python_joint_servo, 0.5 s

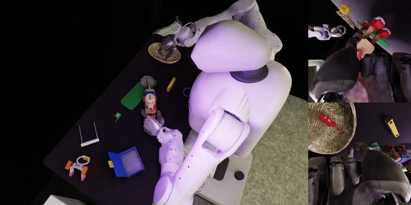R joints 97 -61 -27 95 -95 5 -18, 488 -276 103, 8 2 -100, -100 4 -7, 8, tips -41 -87 194, -41 -99 194, -26 -77 96, -5 -81 91, 14 -87 80. L joints 21 -56 18 110 -98 -58 -22, 348 111 73, 50 -72 -48, 82 57 0, 55, tips -48 64 200, -49 131 199, -22 72 103, -2 75 100, 16 82 87. Camera 62 534 1045, 27 -43 -86, -85 -53 0
right.servo_j([1.691, -1.066, -0.469, 1.665, -1.654, 0.082, -0.314])
right.gripper.move(0.008)
right.move_thumb(-0.041, -0.087, 0.194)
right.move_index(-0.041, -0.099, 0.194)
right.move_middle(-0.026, -0.077, 0.096)
right.move_ring(-0.005, -0.081, 0.091)
right.move_little(0.014, -0.087, 0.080)
left.servo_j([0.361, -0.983, 0.309, 1.926, -1.708, -1.009, -0.388])
left.gripper.move(0.055)
left.move_thumb(-0.048, 0.064, 0.200)
left.move_index(-0.049, 0.131, 0.199)
left.move_middle(-0.022, 0.072, 0.103)
left.move_ring(-0.002, 0.075, 0.100)
left.move_little(0.016, 0.082, 0.087)

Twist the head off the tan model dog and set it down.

right.servo_j([1.723, -1.055, -0.456, 1.757, -1.651, 0.134, -0.345])
right.gripper.move(0.020)
right.move_thumb(-0.043, -0.084, 0.195)
right.move_index(-0.042, -0.101, 0.195)
left.gripper.move(0.039)
left.move_thumb(-0.048, 0.063, 0.200)
left.move_index(-0.048, 0.131, 0.199)
